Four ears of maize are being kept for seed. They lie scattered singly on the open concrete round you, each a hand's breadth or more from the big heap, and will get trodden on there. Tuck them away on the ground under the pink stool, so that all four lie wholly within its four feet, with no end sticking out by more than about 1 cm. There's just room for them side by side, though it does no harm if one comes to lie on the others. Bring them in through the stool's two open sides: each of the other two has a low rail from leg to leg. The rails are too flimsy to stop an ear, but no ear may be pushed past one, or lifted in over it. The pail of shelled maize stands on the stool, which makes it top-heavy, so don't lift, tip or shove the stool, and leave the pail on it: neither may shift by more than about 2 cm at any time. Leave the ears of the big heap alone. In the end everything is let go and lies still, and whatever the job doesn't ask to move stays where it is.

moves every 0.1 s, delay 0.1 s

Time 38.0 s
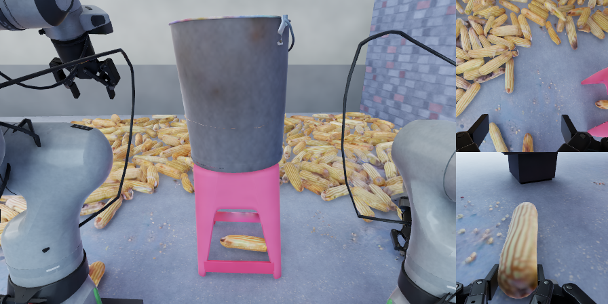C519 R635650429463553424410500544047e660543387 L415534446502588547600501494088e423487295

R486460500500506499490
R465458498500517499490
R447460496500526498490
R435468494500534497490
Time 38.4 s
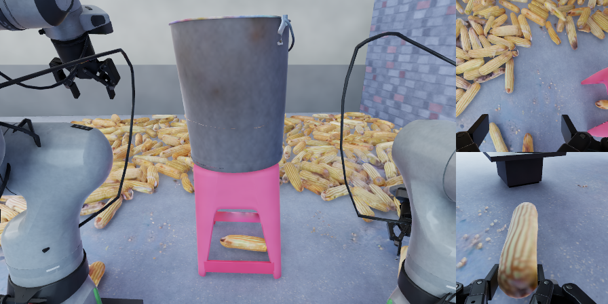C519 R629644434455555429415498552047e661540385 L415534446502588547600501494088e423487295

R429475492499538497490
R429479493499540498490
R429481495499541498490e520494425
R432481498498541498490
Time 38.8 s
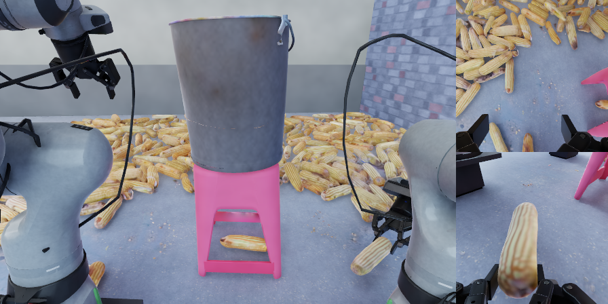C519 R612641439434558452440498580047e666537371 L415534446502588547600501494088e423487295

R433481502498542499490
R435483506498542501490
R437487508498542502490
R443493508498539504490
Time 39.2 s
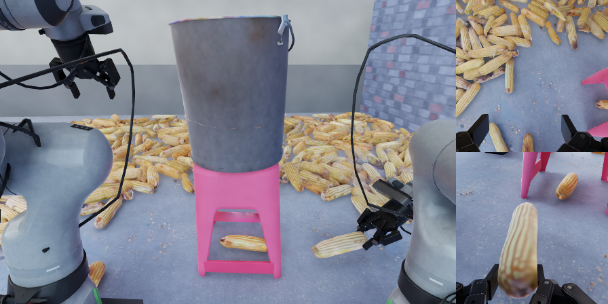C519 R597640445421560484479499598047e669537355 L415534446502588547600501494088e423487295

R448498509498536505490
R455499508499530506490e500515476
R459499508500526507490e500518484
R466496506500519507490
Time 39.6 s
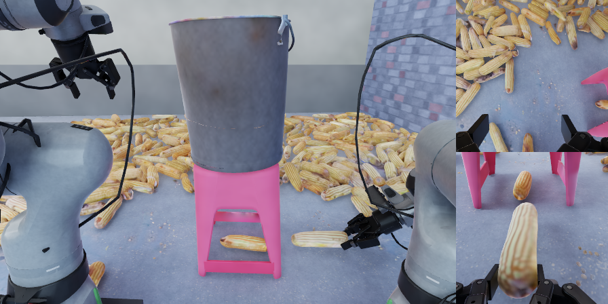C519 R587644450420558513515499599047e669540348 L415534446502588547600501494088e423487295

R471494504500514506490
R477490501500508505490
R480488499500504504490
R482486497501502503490
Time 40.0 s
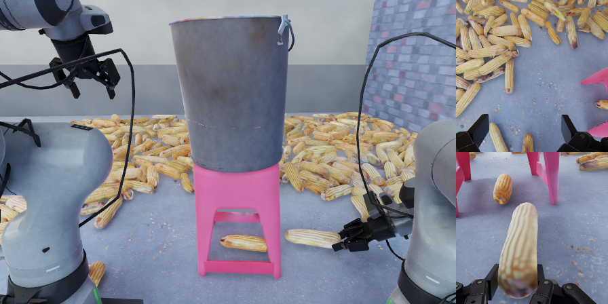C519 R583647452420555524529500596047e669544347 L415534446502588547600501494088e423487295

R483485497
R484485496e500500495
R483485495
R485486495
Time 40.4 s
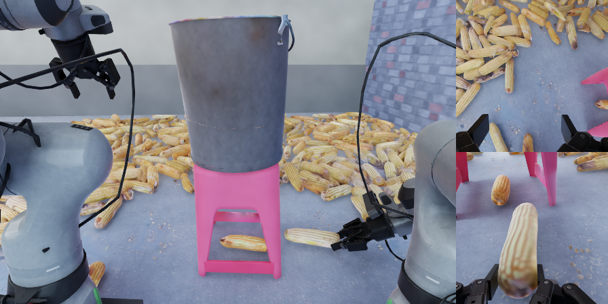C519 R582646453420555525530500595047e669544347 L415534446502588547600501494088e423487295

R490489496
R497493498
R502496499
R504498500
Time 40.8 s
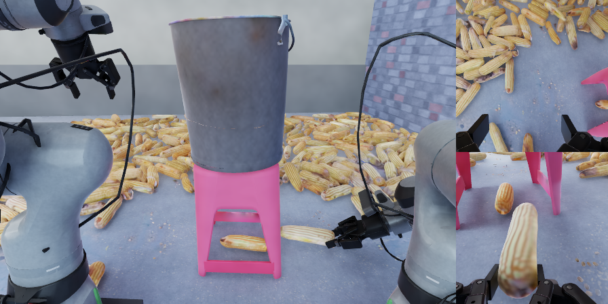C519 R578643452419553525530500595047e669544347 L415534446502588547600501494088e423487295

R503499501
hold
hold
hold
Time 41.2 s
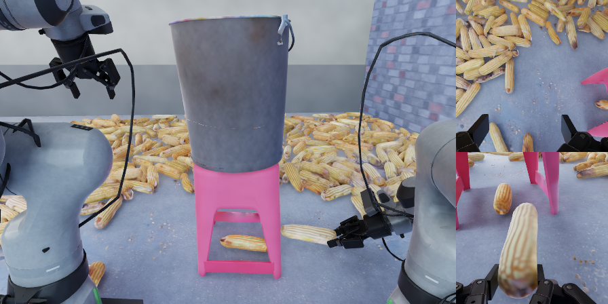C519 R579643452419553526531500595047e669544345 L415534446502588547600501494088e423487295

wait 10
R502501500
R502501500
R493502502
R484503503
R468504507
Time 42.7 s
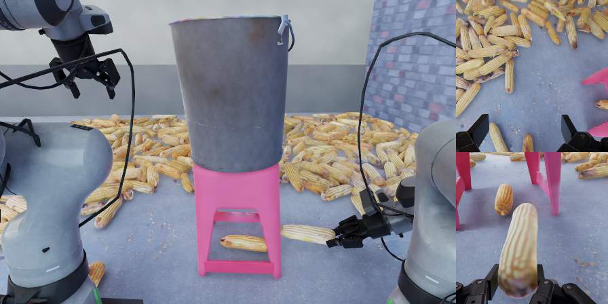C519 R578643452419553525530500595047e669544347 L415534446502588547600501494088e423487295

R456505511
R447506514
R442506515
R443506515e487508562
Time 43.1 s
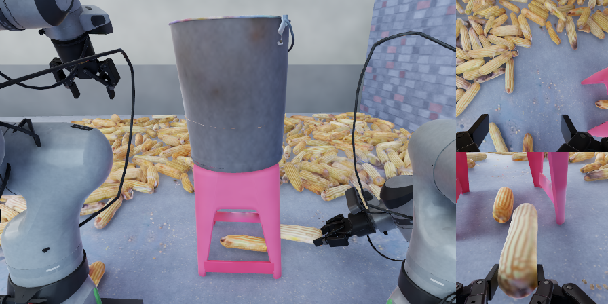C519 R567644455419554524528500596047e668545358 L415534446502588547600501494088e423487295

R445507516e483508562
R448508518
R450509519499503500490
R453509519499503500490
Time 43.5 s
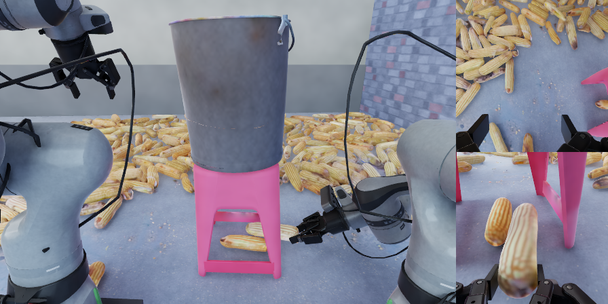C519 R549645459419554523527499596047e665547376 L415534446502588547600501494088e423487295

R456509519499504501490
R464508517500504501490
R472508515500504501490
R480508514500504501490
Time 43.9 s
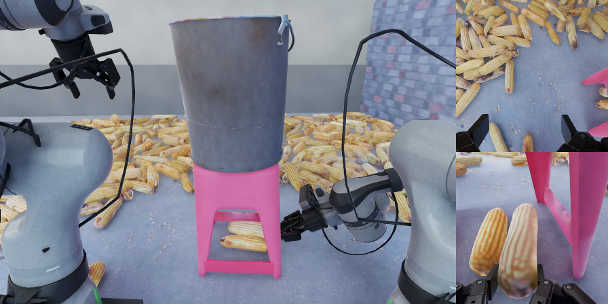C519 R535646463419554522526500597047e658548391 L415534446502588547600501494088e423487295

R485509513500505501490
R489511512500505501490
R491512510500505501490
R494511508500504501490
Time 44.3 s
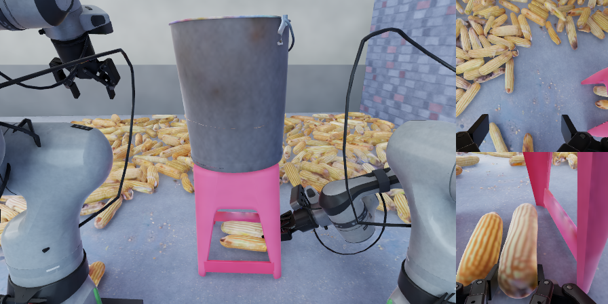C519 R530648466419554522527500596047e654550397 L415534446502588547600501494088e423487295

R497509506500504501490
R500506505500504501490
R501504505500504500490
R502503505500504500490
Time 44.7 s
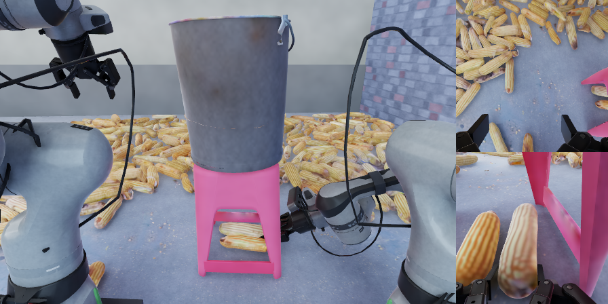C519 R529649466419554523527500596047e653552398 L415534446502588547600501494088e423487295

R502503504500504500490
R502503504
R501502503
R502502502500501500514
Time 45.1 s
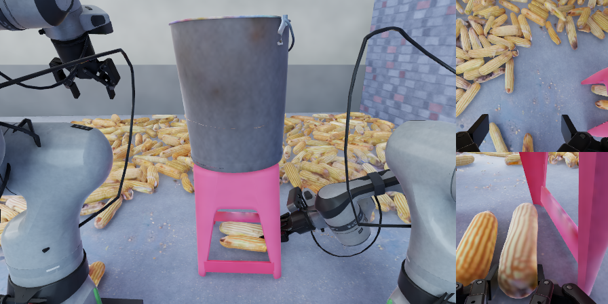C519 R529650467419553524529500596047e652552399 L415534446502588547600501494088e423487295

R502502502500501500511
R502502501500500500511
R501502500500500500505
R500502499
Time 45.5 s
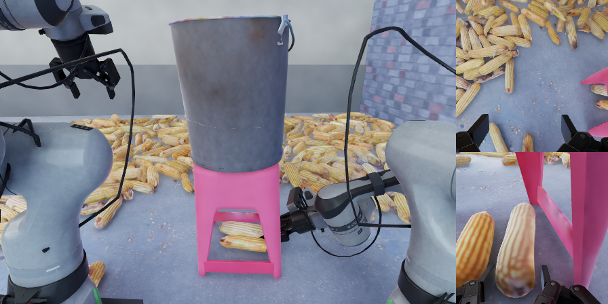C519 R529650468419553526531500595058e652552399 L415534446502588547600501494088e423487295

R500501498
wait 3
R508497497 L501504501501504500500
R515494494 L501508501501508500500
R527488491 L502515503502516499500
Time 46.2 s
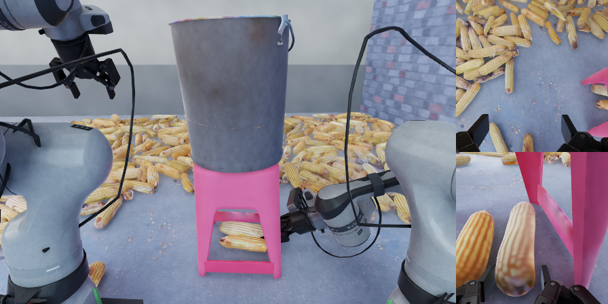C519 R529650468419553526531501595058e653552398 L415534446502588547600501493088e422487295

R537483487 L503522505503523499500
R543476483 L504527508504531498500
R545470481502497499500 L504530509505536498500
R548460478502497499531 L503530510505539498500
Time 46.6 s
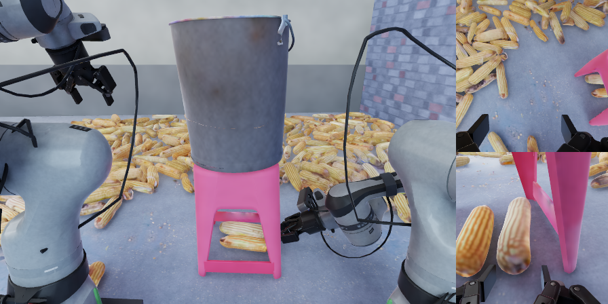C519 R538649466420553527533502594058e658551390 L414539447514587547596500472088e416487296

R549452476502496499531 L503529510506540497500
R545452476501496499529 L503528509506540497500
R542455476501496498520 L503527508506540497500
R531465477501496498511 L501526507505540497500
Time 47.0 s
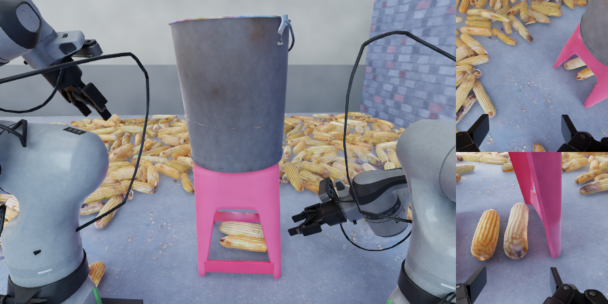C519 R552638464419552528533501594082e665544374 L415548448535584541578498437088e400486301

R521474478501496498500 L501526506505540497500
R510484481501496498500 L500528502504541496500
R503490485500496498500 L500530500503541496500
R499494487500496498500 L500532497502541496500
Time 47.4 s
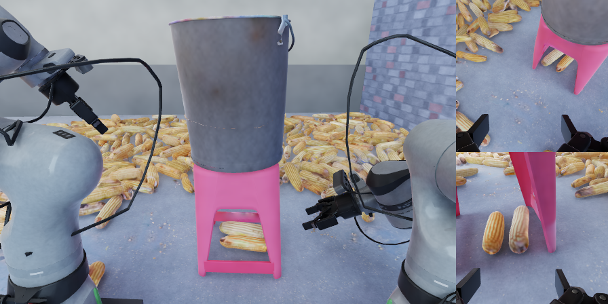C519 R559631461419552528533501594089e668539364 L417556448553580529548500412088e386485310

R498495489500496499500 L500534495502541495500
R499496489500497499500 L499536493501541495500
R499496489500497499500 L498538492501541494500
R500496491 L497540490500541494500
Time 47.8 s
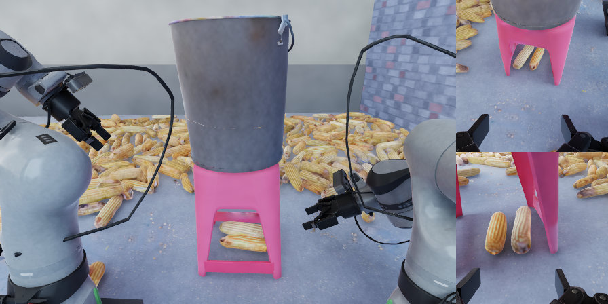C519 R559631460419552527532501595089e668538363 L418566446566575507510500401088e372485325

R501496493 L496542489499541494500
R502497496 L495544488499541494500
R502499498 L494545487498541494500
L492547487497540494500
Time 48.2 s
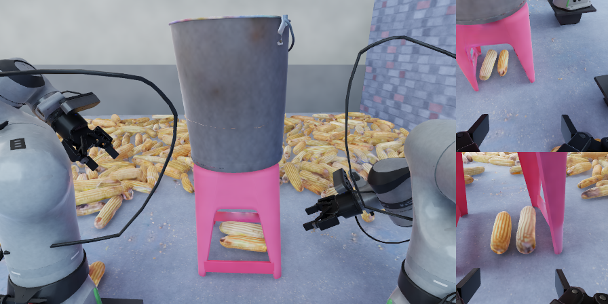C519 R559630458419553525530500595089e668536363 L419579441568570479471500404088e362487344

L491548486497540494500
L489550487496540494500
L489551487495540493500
L489553488494540492500
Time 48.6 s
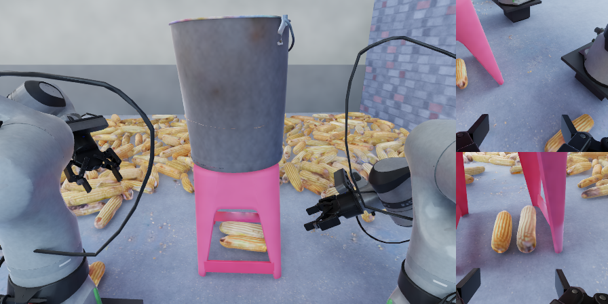C519 R559629457419553525530500595089e668536362 L418594436557566451436498423088e357493365

L489556489494540492500
L488560491493540493500
L488562492493539493500
L487562494493537494500
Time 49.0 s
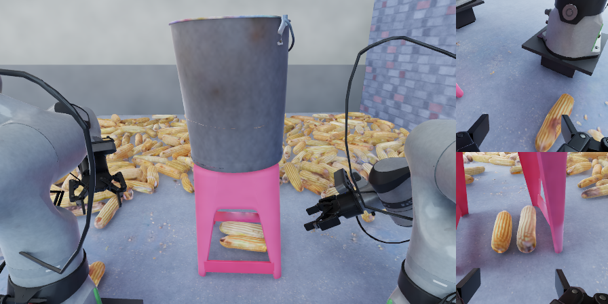C519 R559629457419553525530500595089e668536362 L415611431535561428411497455088e356504386

L486560496493535495500
L486553498494530496500
L486546500495525497500
L488535502496519497500
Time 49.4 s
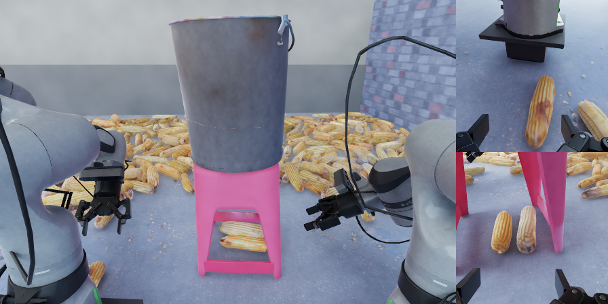C519 R559629457419553525530500595089e668536362 L412628428509556417401498488088e358517402

L488526503497514498500
L490515504498509498500e501522509
L491508504499505498500e499516504
R501501501 L493504504499503498500
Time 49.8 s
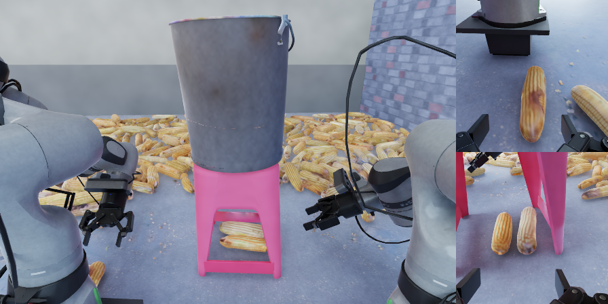C519 R558629457419553525530501595089e668536362 L410635427498554416400499501088e361524408

R501501501 L494502505
L495501504
L496501504
L498501504
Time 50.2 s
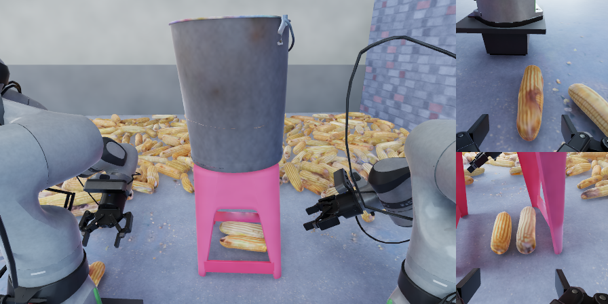C519 R559629458419553525530500595089e668536362 L409636427497553415400499503088e361525408

L499501503
hold
hold
hold
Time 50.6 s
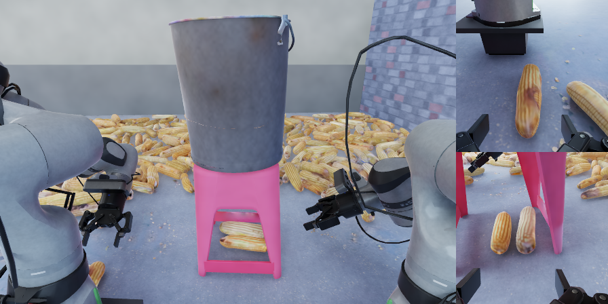C519 R559629458419553525530500595089e668536362 L408636428497553415400500503088e360526408

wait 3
L500507496500501501500
L499514493500502501500
L500525487500503501500
L501533481
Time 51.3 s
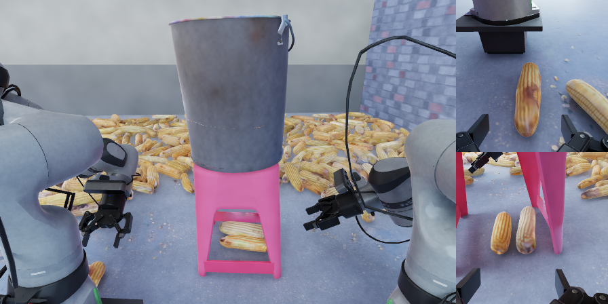C519 R559629458419553525530500595089e668536362 L408637428496553415400500504088e360528408

L503534479e494521496
L505531480e493520494
L506526483
L506521484
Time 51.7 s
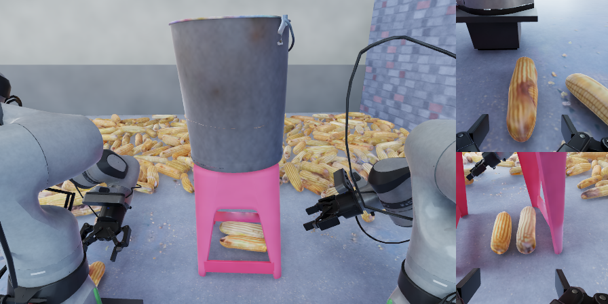C519 R559629458419553525530500595089e668536362 L407645423493551415400500508088e359533408

L505514488502498500488
L505509492503498501488
L505506495503498501483
L504504496503498501492
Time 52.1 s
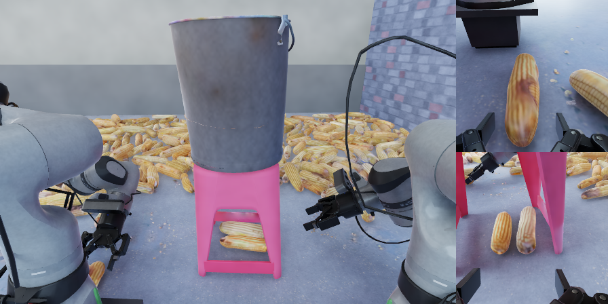C519 R559629458419553525530500595089e668536362 L407649421493551414400501509076e358536407

L504504496503498501486
L504504496502498501493
L503503495502498502460e496500494
L501501496501499502460e497500495
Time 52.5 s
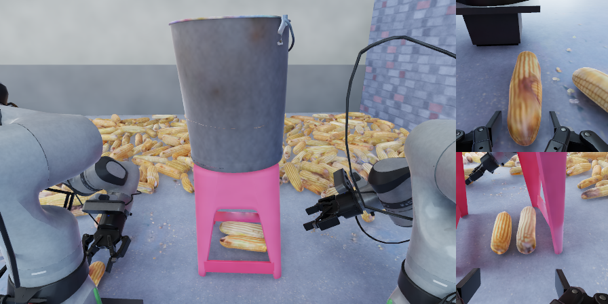C519 R559629458419553525530500595089e668536362 L408649421494552415400501508060e358536407

L500500497501499501460
L500500499500499500460
L500499501500500500460
L500499501500500500460
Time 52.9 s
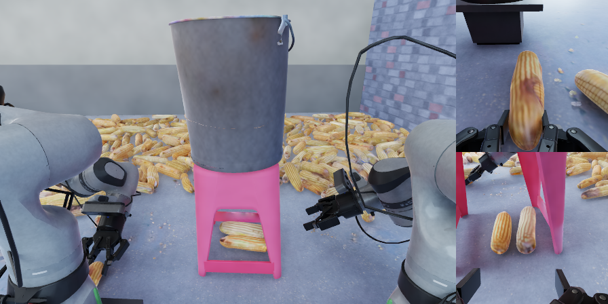C519 R559629458419553525530500595089e668536362 L408650420494553415400500507041e357536406

L500499501500500500460
hold
L500492501
L500484501
L502473502500498500490
L503463503499496500490
